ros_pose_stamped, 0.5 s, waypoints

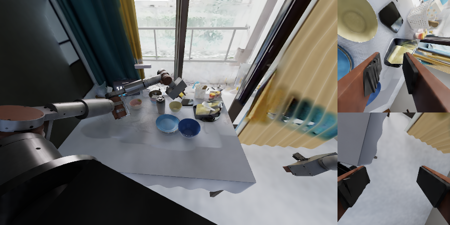R 584 -453 167, 30 0 -95, 60 -77 19, 72. L 860 226 217, 47 -36 -80, 64 -49 60, 30. Base. Head 23 45. Camera 144 29 766, 65 29 -71, 39 -92 -1
right_pose: {position: {x: 0.5838, y: -0.4530, z: 0.1669}, orientation: {x: 0.930, y: 0.333, z: 0.144, w: 0.053}}
right_gripper: {position: 0.0719}
left_pose: {position: {x: 0.8601, y: 0.2261, z: 0.2169}, orientation: {x: 0.851, y: 0.421, z: 0.138, w: 0.281}}
left_gripper: {position: 0.0301}
base: {forward: 0.0000, left: 0.0000, turn_left: 0.000}
head: {pan: 0.399, tilt: 0.789}

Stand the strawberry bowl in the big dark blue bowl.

right_pose: {position: {x: 0.5839, y: -0.4530, z: 0.1670}, orientation: {x: 0.931, y: 0.332, z: 0.143, w: 0.054}}
left_pose: {position: {x: 0.8599, y: 0.2254, z: 0.2170}, orientation: {x: 0.851, y: 0.423, z: 0.137, w: 0.278}}
left_gripper: {position: 0.0299}
base: {forward: 0.0212, left: -0.0125, turn_left: -0.044}
